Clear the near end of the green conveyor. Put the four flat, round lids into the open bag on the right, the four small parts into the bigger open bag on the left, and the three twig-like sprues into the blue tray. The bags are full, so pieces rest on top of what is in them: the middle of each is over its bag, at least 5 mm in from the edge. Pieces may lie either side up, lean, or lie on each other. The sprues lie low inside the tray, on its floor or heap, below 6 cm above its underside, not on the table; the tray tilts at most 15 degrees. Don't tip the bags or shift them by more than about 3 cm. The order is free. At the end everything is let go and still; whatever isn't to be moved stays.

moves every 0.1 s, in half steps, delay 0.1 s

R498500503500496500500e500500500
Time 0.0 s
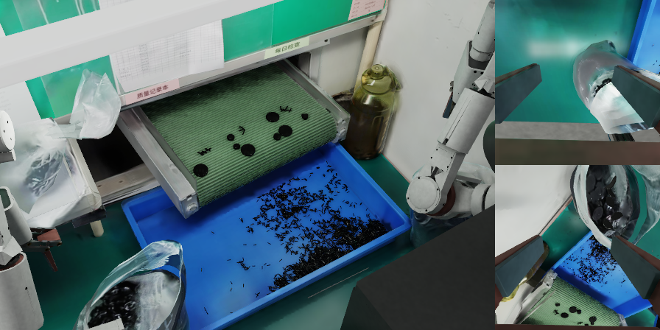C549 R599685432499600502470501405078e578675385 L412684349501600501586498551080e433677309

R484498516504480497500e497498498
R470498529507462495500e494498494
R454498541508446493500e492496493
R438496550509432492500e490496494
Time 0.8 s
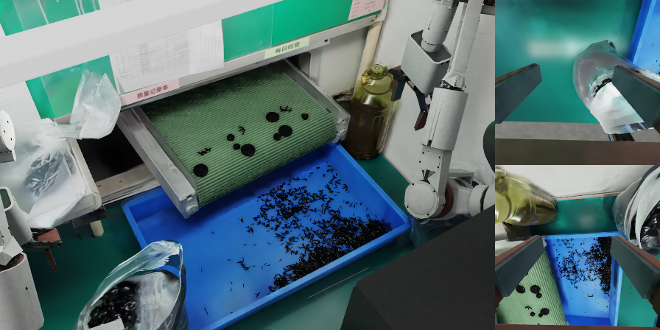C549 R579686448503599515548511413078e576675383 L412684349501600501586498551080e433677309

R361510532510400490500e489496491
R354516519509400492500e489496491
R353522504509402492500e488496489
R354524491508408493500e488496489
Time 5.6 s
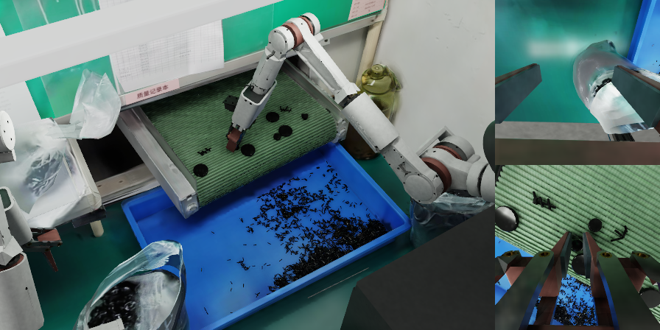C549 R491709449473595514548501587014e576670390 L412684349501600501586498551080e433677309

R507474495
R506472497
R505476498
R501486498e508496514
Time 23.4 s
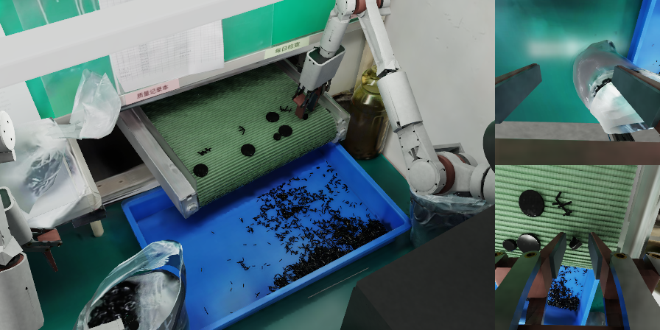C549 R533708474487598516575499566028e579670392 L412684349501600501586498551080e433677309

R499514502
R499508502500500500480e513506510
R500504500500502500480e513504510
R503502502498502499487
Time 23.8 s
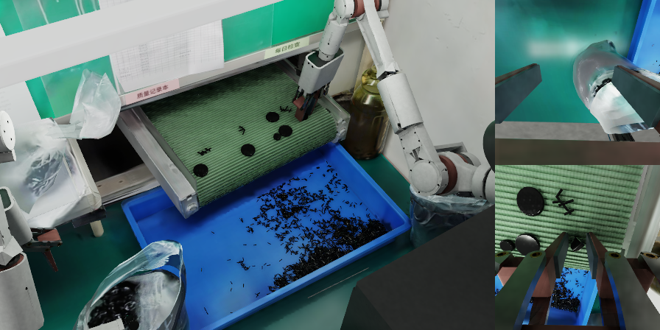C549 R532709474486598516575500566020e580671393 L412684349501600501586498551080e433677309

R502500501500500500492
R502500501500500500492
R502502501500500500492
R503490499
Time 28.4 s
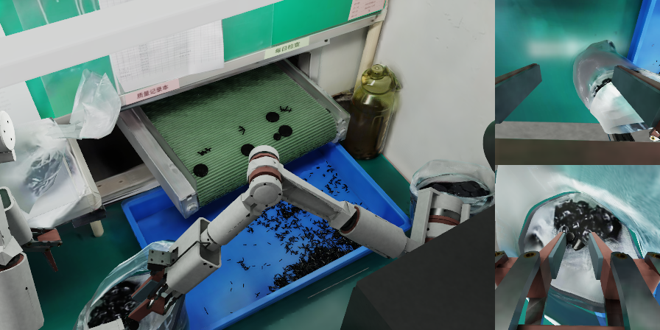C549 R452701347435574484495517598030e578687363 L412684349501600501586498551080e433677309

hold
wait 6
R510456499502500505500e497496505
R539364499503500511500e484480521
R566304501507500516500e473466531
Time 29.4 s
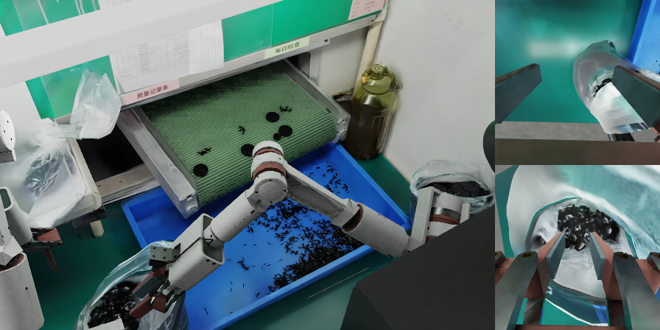C549 R454694347434573484494516598031e578687364 L412684349501600501586498551080e433677309

R561340502507500516500e478470527
R528430500504500509500e491486511
R504488500
hold
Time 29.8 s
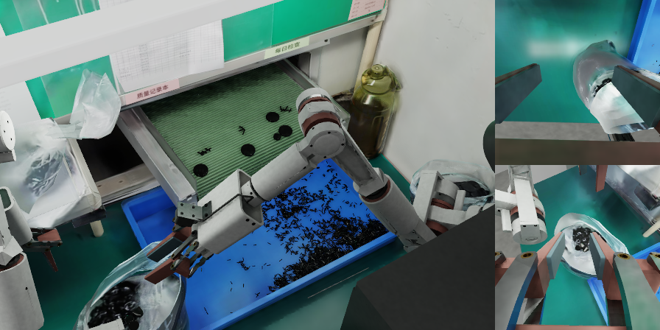C549 R463668346428568486493513599031e574682368 L412684349501600501586498551080e433677309

hold
hold
R498506529499508497500e498496503
R494528604498528487500e499492513
R501554698497550477500e499488527
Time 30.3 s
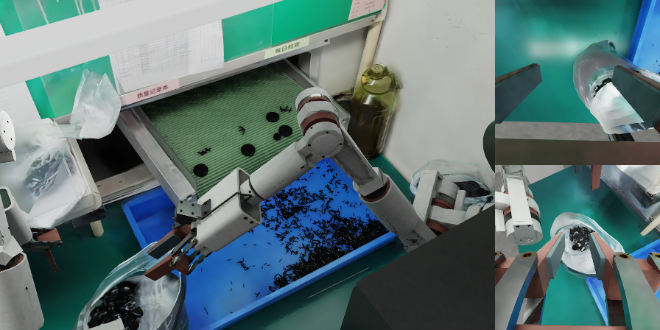C549 R462670352429569490499513599031e574682369 L412684349501600501586498551080e433677309

R525576765494568469500e502484538
R564594793492578466500e503480543
R604600784489578462500e506478547
R632600747488574461500e504476546
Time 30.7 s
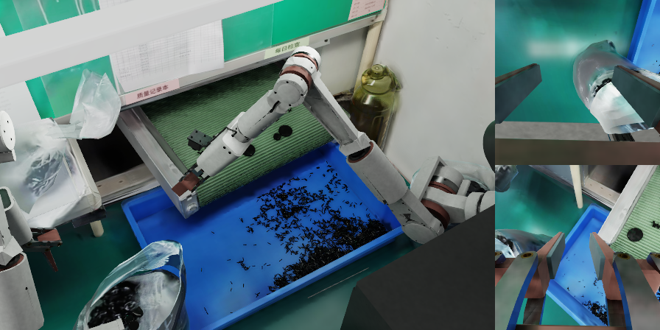C549 R472687407449584519550511586031e574678376 L412684349501600501586498551080e433677309

R637586692488564464500e502476540
R619566631489548471500e503480531
R574536572494528483500e503488520
R527512525497510494500e501494507
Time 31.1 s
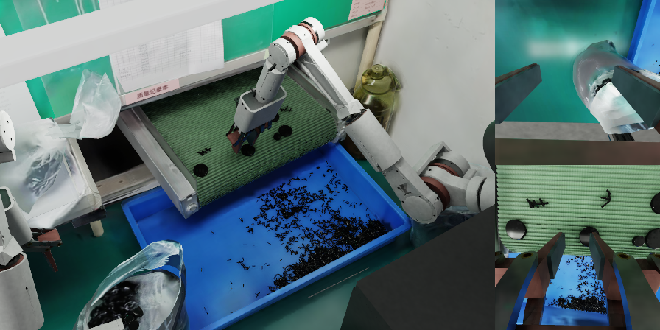C549 R496703442480594527581501558031e575674383 L412684349501600501586498551080e433677309

R504502505
hold
hold
hold
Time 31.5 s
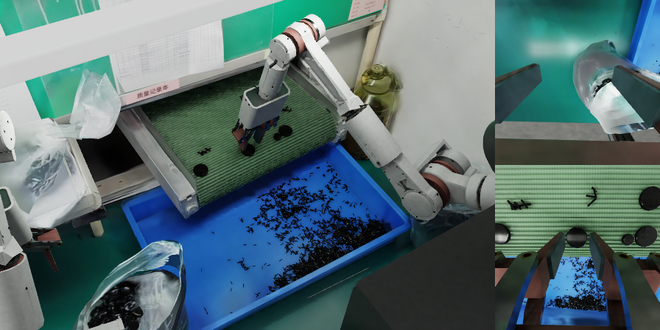C549 R500705446484595526584499554031e575674384 L412684349501600501586498551080e433677309

R497510501500500500512
R498518503500500500512
R497520505500500500508
R497520505e515504518
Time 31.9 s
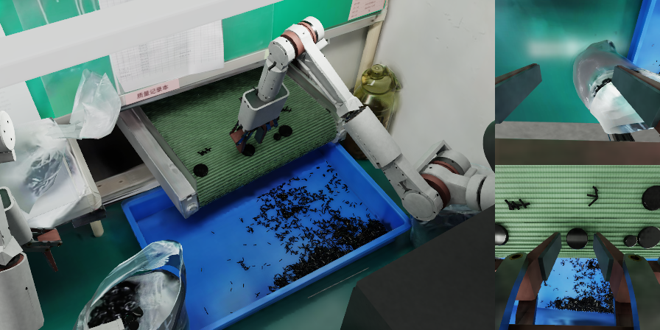C549 R499706446484595526584499554041e576674385 L412684349501600501586498551080e433677309

R498512503e518502521
R503512506
R499512506
R498514503
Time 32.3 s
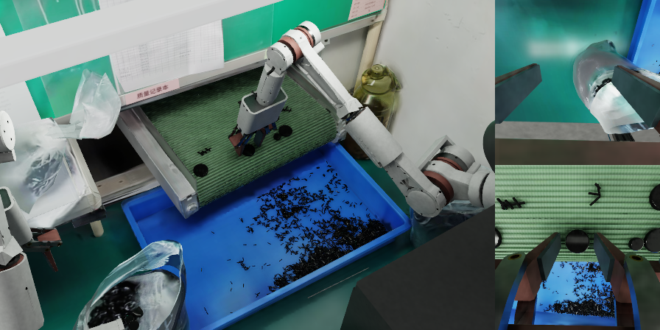C549 R499709447484595526584499554042e578675387 L412684349501600501586498551080e433677309

R499508502500500500478
R502502501500500500478e508500511
R500502500500500500485e506500510
R503502504500500500490
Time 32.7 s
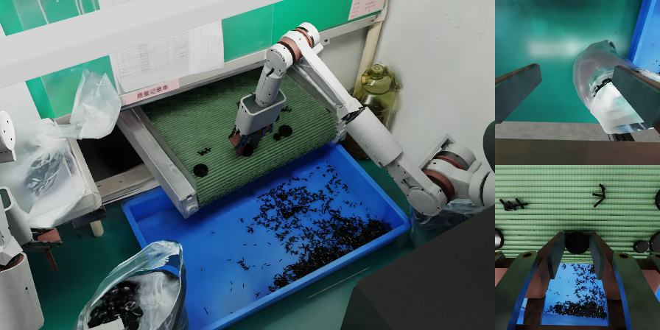C549 R498710447482595526583500555031e578675387 L412684349501600501586498551080e433677309

R502502501500500500490
R502502501500500500490
R504492497
R507480495
R506474494
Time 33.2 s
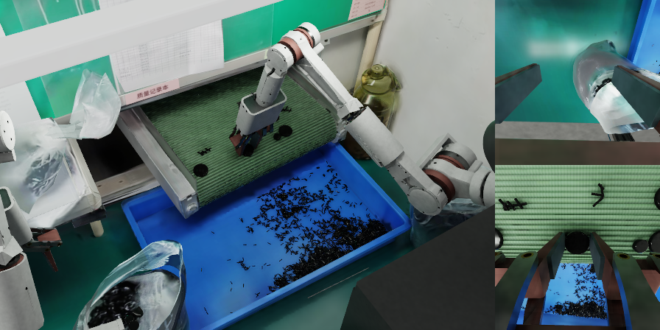C549 R498709446483595526584500555031e579675388 L412684349501600501586498551080e433677309

R503472495
R503478495e504490518
R501488498e505494516
R503496504
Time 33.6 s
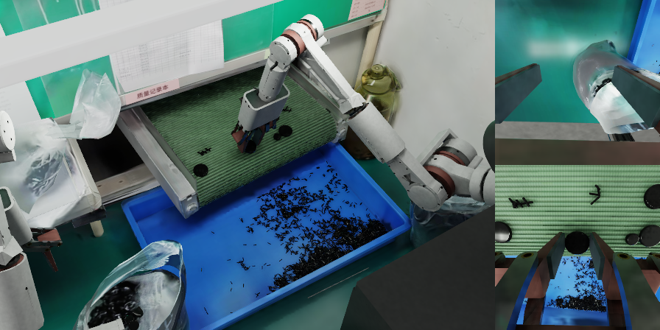C549 R499705445483595526584500555031e579674389 L412684349501600501586498551080e433677309

hold
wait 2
R503498502501502498490e498500499
R519488504504504497490e499504493
R539476508506506497490e501510487
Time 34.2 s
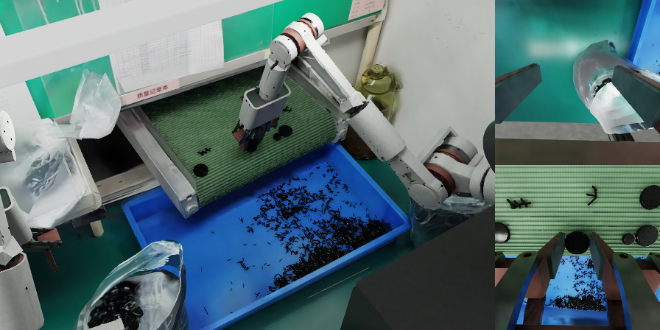C549 R501704446484595527584499554031e579674390 L412684349501600501586498551080e433677309

R556464511508512498490e500516479
R579460510508518498490e501520470
R602456507509524496490e501522466
R622458500505532496490e501524462
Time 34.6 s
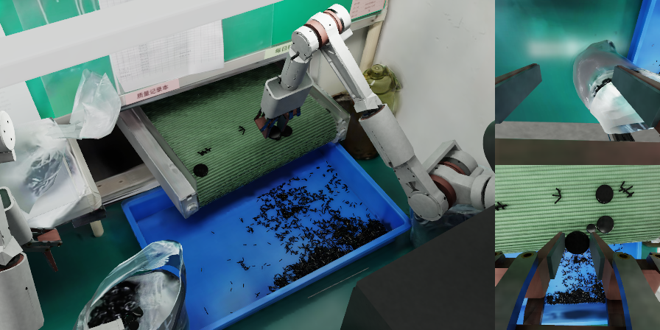C549 R516696448490593534590493544031e579677385 L412684349501600501586498551080e433677309

R642464488502538497490e500524459
R657474474498542499490e502526455
R665488455493548501490e505526455
R666498438487552502490e504522456
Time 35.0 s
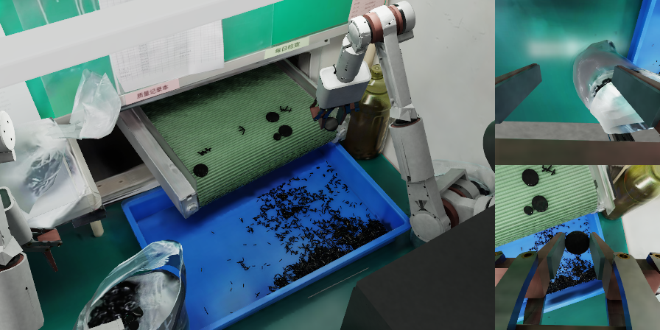C549 R547689445504593536598490516031e580682377 L412684349501600501586498551080e433677309

R657506421484552505490e503520458
R641514409481552505490e503518458
R619518404480548507490e504516461
R594518406482542508490e505514466
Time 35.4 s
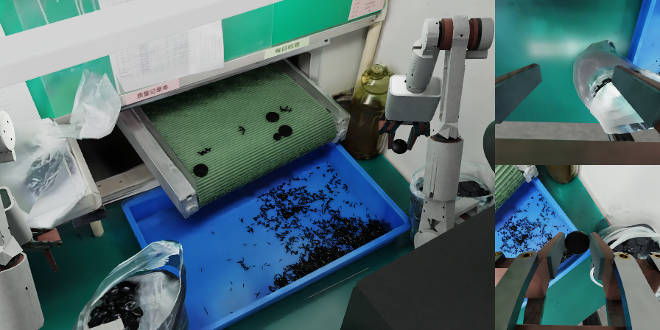C549 R580690427512597521597492479031e580686368 L412684349501600501586498551080e433677309

R570516416484536507490e505512471
R548514435490526506490e504510477
R526508462494514503490e503506486
R510502487497506501490e500502496
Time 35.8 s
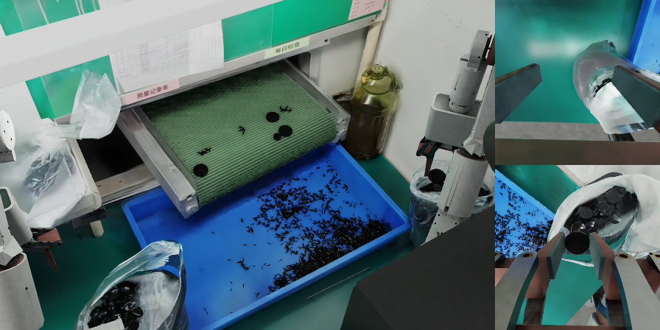C549 R593693413511599509591493458031e581688363 L412684349501600501586498551080e433677309

hold
hold
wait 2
R510520506500494500490e504508484
R530562519498484499490e514520455
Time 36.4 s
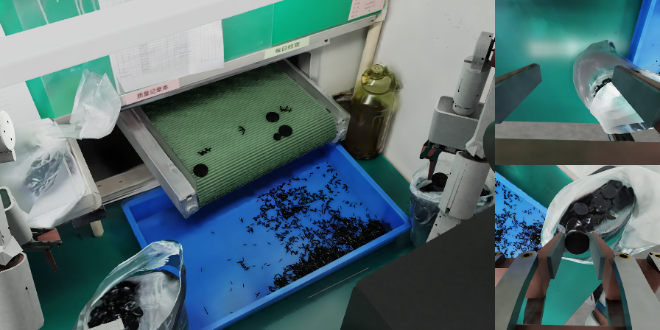C549 R594694411511599507590493457031e582689361 L412684349501600501586498551080e433677309

R546594524498478499490e524528433
R541582514497484501490e521524443
R518540501497494501490e509510473
R504510497
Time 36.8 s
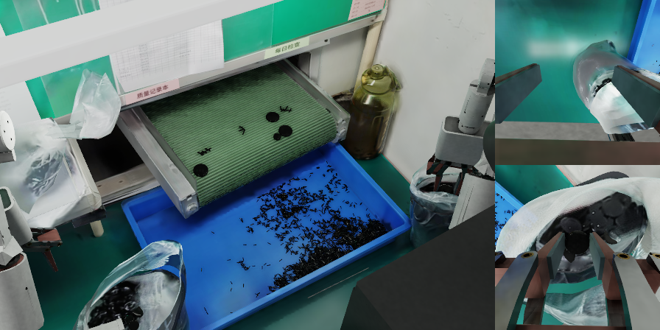C549 R602709415511599508594492467031e585693352 L412684349501600501586498551080e433677309

hold
hold
hold
R499500502500500500514
R500500500500500500512
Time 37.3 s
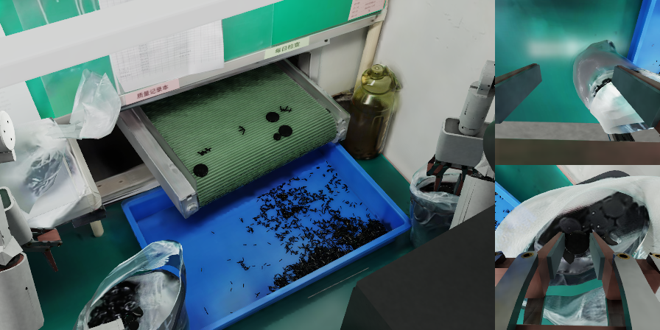C549 R602710415510599508594493468032e585693351 L412684349501600501586498551080e433677309

R500498500500500500509
hold
hold
hold
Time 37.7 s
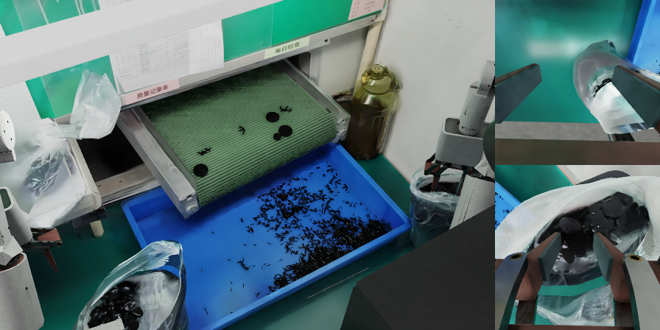C549 R602710415510599508594493468041e585693351 L412684349501600501586498551080e433677309

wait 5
R497488498499496497500e498498508
R490458494498482495500e492490530
R482426492498470492500e487482552
R475412491500468491500e486476566
R475418488502474492500e488476562
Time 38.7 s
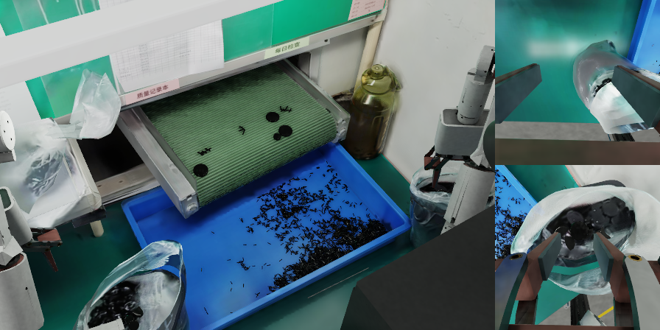C549 R599699413513599507598488484041e583691358 L412684349501600501586498551080e433677309

R482446492503484495500e493482542
R493478501501494498500e496492519
R500496500
hold
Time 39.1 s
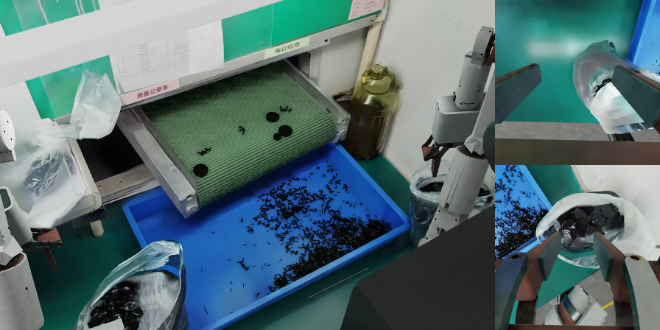C549 R596690411515598510599485494041e582688366 L412684349501600501586498551080e433677309

hold
hold
R497500505500496500500e500500500
R492502518500484500500e497498501
R485506535498468499500e496494503
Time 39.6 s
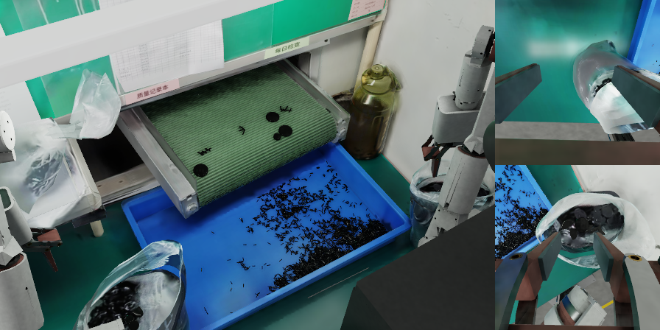C549 R596690412515598510599485497041e581688366 L412684349501600501586498551080e433677309

R475512552497454498500e493492505
R461516565497442498500e492490507
R447522573496434500500e489488508
R432528579496426503500e489486508
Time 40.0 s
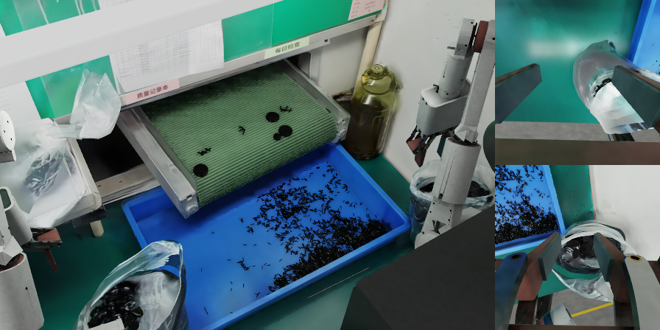C549 R589693424512598513593484534041e580686367 L412684349501600501586498551080e433677309

R416532579498420508500e488486509
R399534576500416512500e488484509
R386536571503416515500e486484508
R374534560504420521500e486484508
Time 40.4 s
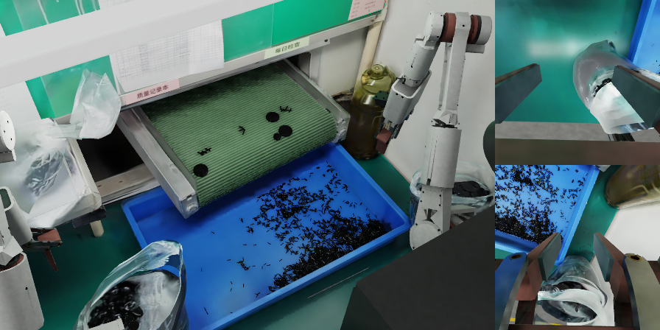C549 R570700442497599516556488582041e577683370 L412684349501600501586498551080e433677309

R369528550507424525500e488484509
R368522538509430528500e488484509
R370516527511436529500e489486508
R380508517511446529500e491486508
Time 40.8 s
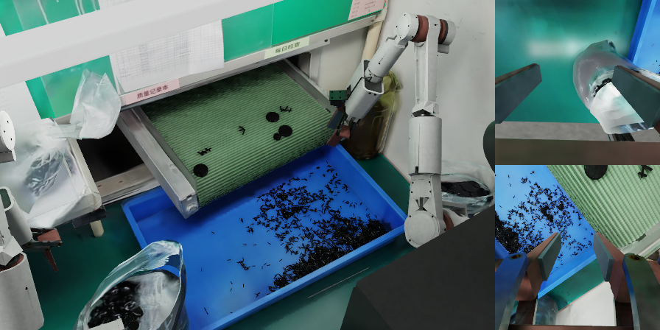C549 R542705452470594513505488599041e575680371 L412684349501600501586498551080e433677309

R397500511510456526500e492488507
R416496506509466521500e493490505
R438494504506476517500e495492504
R464496503503488511500e496496503
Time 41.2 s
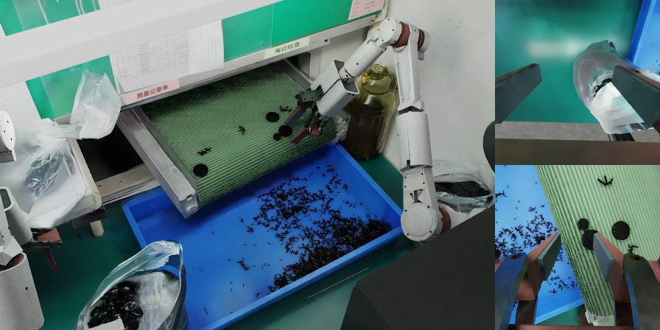C549 R522705455450586508478478595041e573677373 L412684349501600501586498551080e433677309

R487500499e498500499
hold
hold
hold
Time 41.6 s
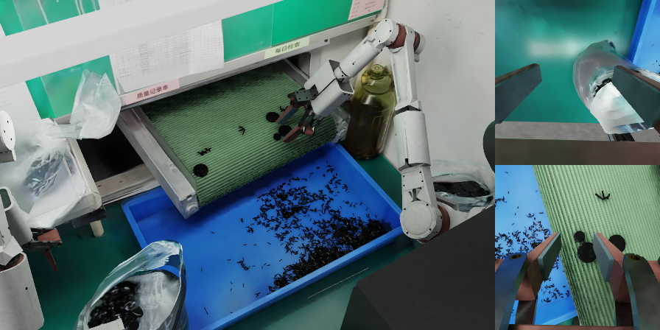C549 R519705455447585507475477594041e573677373 L412684349501600501586498551080e433677309

hold
R496506500500500500491
R492514502500500500491
R490518501500500500493e527520513
R490518501e536526518
R501516503
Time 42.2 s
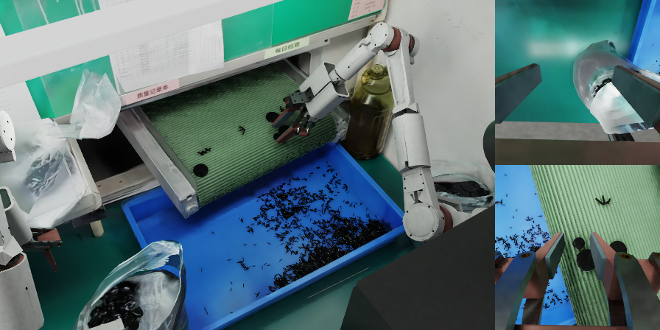C549 R516707455446584507475476594033e575679374 L412684349501600501586498551080e433677309

R497510501
R493512501e526516515
R493514501e534520521
R503512504499498497477
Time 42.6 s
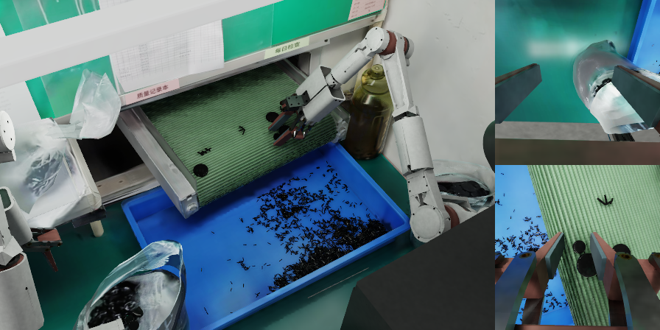C549 R515709455446584507475476594033e580682376 L412684349501600501586498551080e433677309

R503504502499500497477
R500500500500500500483
R499500497500500500494
R501498498500500500494
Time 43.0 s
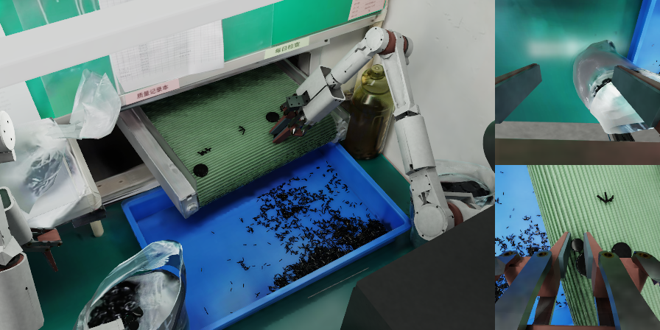C549 R515709455446584506475477594016e582683377 L412684349501600501586498551080e433677309

R500500500500500500494
R507492499500500500504
R513482498
R514478499
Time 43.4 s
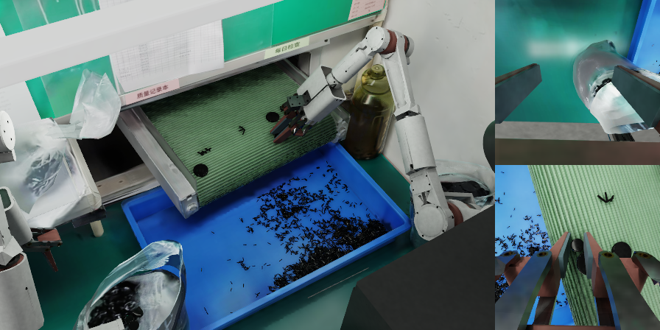C549 R516709455446584506475477594016e582683378 L412684349501600501586498551080e433677309

R516478500e528510523
R513480501e533512528
R511492504
hold
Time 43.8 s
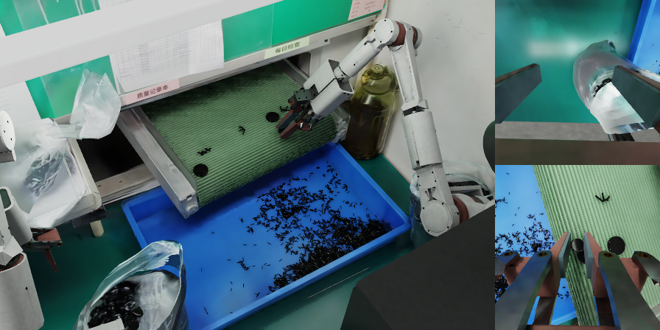C549 R519705455447584506475477594016e586684381 L412684349501600501586498551080e433677309

hold
hold
R485494487502500501500e498502495
R441476450503496506500e494508478
R386452397506488515500e488512461
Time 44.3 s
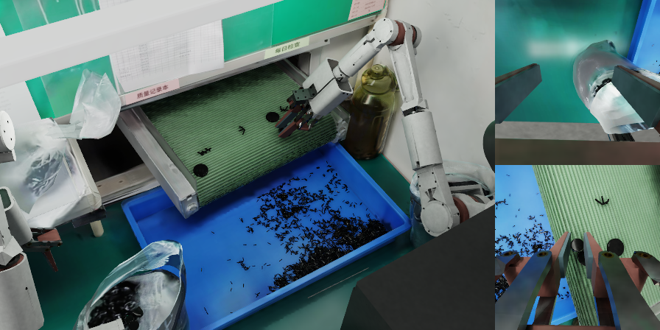C549 R516703453446584507475476594016e585685380 L412684349501600501586498551080e433677309

R347432336503480523500e481516444
R332418277499476527500e481518432
R342412231493470528500e483518428
R373416208490466526500e485514429
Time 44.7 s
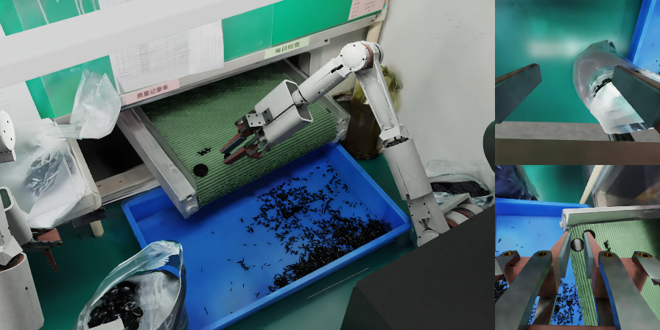C549 R488690422433575501469471590016e583687370 L412684349501600501586498551080e433677309

R412426221487468523500e490512437
R449442269488472516500e492508449
R479466355491482508500e493504471
R493486443496492503500e497500489
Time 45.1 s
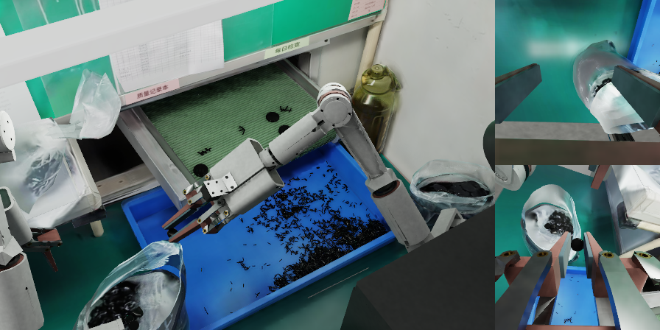C549 R467673363424561477452473584016e580690357 L412684349501600501586498551080e433677309

R499498490
hold
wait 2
R491512488499500497500e501500503
R472548461495502488500e501498514
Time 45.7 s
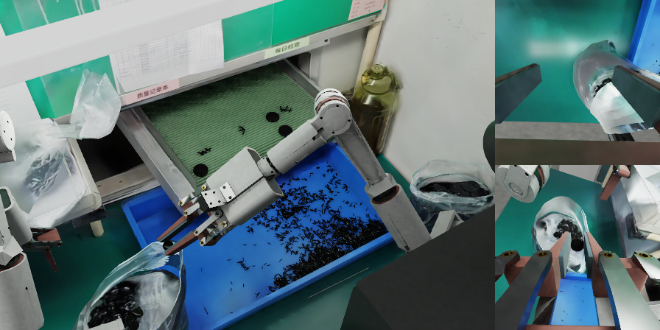C549 R466673358424560475451474583016e580690357 L412684349501600501586498551080e433677309

R457594434490504476500e500496525
R459626431492506470500e500494532
R470628447496508470500e500494532
R486592472500508479500e499496522
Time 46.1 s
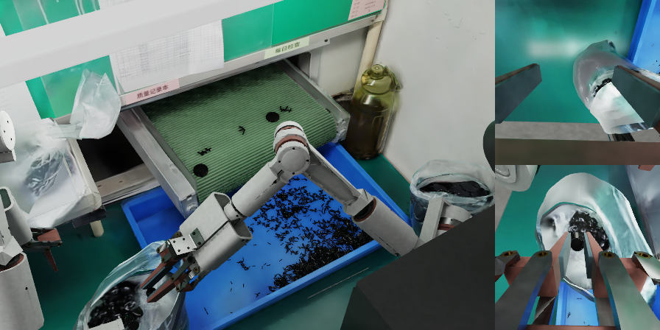C549 R458692346434570474452487587016e580689361 L412684349501600501586498551080e433677309

R496538491500502491500e501498510
R501508498
hold
hold
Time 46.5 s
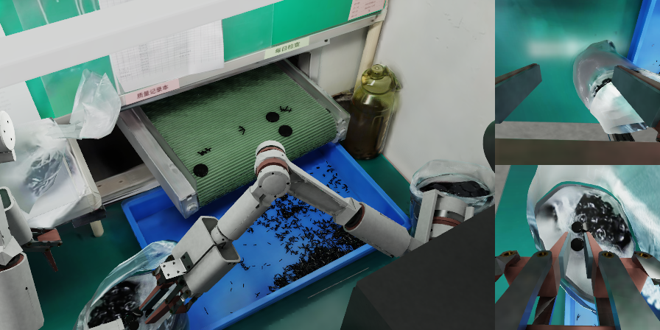C549 R457701344438575475453490588016e580689363 L412684349501600501586498551080e433677309

hold
R500500500500500500517
R500500500499500502517
R500500500500500500513
hold
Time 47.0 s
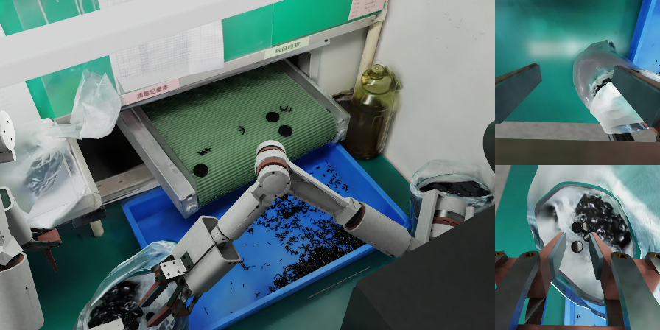C549 R457701344438574475453491588030e580689363 L412684349501600501586498551080e433677309

hold
hold
hold
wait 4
R502482508501504503500e501502498
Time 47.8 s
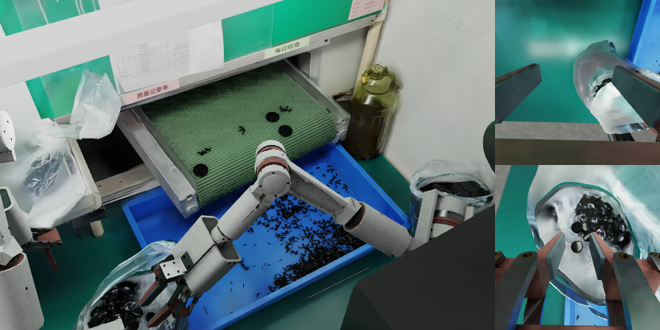C549 R457701344438574475453490588031e580689363 L412684349501600501586498551080e433677309

R514438528502512505500e497500494
R530394553501522510500e492496491
R543376570500530512500e491494488
R548390570499530511500e490494490
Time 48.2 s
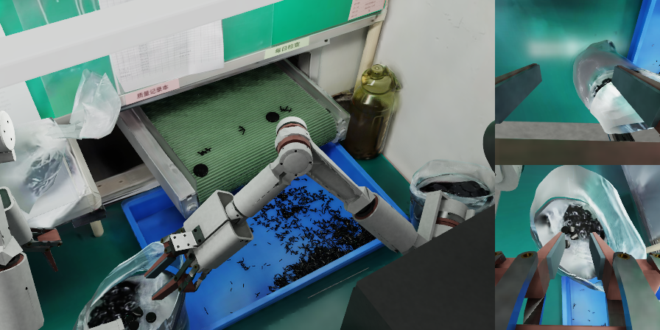C549 R462685352432572483464488593031e579688362 L412684349501600501586498551080e433677309

R535428547500520509500e494496494
R514472520501508503500e497498496
R503494504
hold
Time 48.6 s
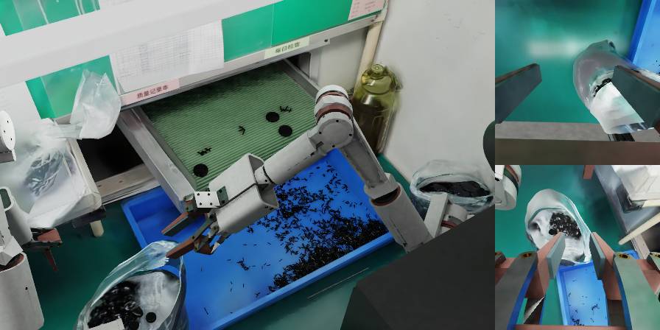C549 R468673360428569492476486596031e578687361 L412684349501600501586498551080e433677309

hold
hold
R501506523498506499500e501500503
R505518585495524493500e500496512
R517536661491546483500e497488526
